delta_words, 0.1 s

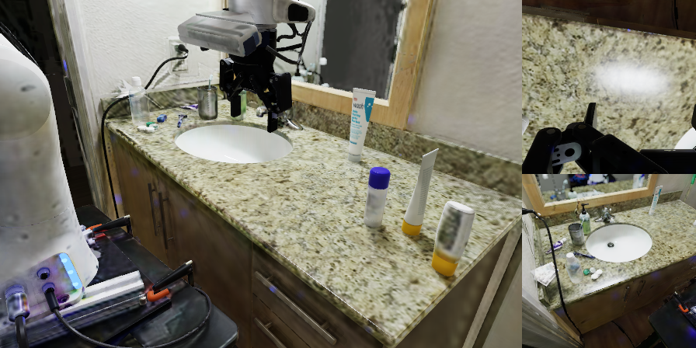R -10 187 601, 1 99 13, -74 -8 67, 88. Camera 373, 1 43 90, 100 -2 0

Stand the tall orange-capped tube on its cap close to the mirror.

R right 8 down 1 near 1 tipnear 1 ccw 2 tipright 1
